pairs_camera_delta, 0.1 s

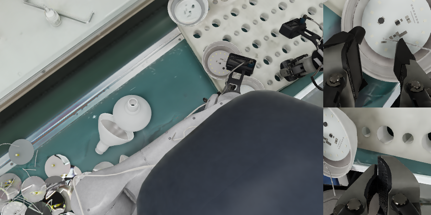R 337 -97 938, -50 18 85, 76 -38 53, 0. L 209 -28 942, 26 -19 95, 94 29 -20, 25. Camera 1049, 0 -16 -99

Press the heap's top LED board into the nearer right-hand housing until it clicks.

R: position x=-35 y=+22 z=-2 rotation rx=-5.0 ry=+1.8 rz=-0.8 | L: position x=-8 y=+3 z=-1 rotation rx=+0.5 ry=+2.7 rz=-6.0 grip=-1
